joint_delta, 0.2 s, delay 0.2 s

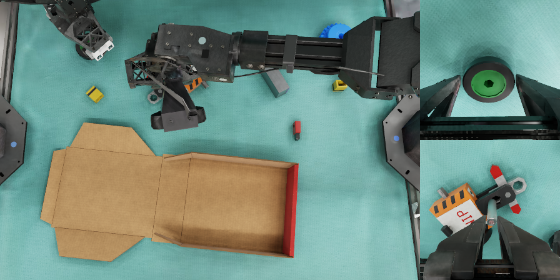R joints -10 40 -28 -7 72 -108, 119 73 89, 13 8 -99, -17 98 5, 12. L joints 47 8 39 -1 42 2, 225 257 24, 0 -1 -100, -70 -72 0, 65. Camera -160 13 786, 22 -2 -98, -1 -100 2

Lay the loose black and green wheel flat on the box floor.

R503492499502497500488 L500500500500500500501
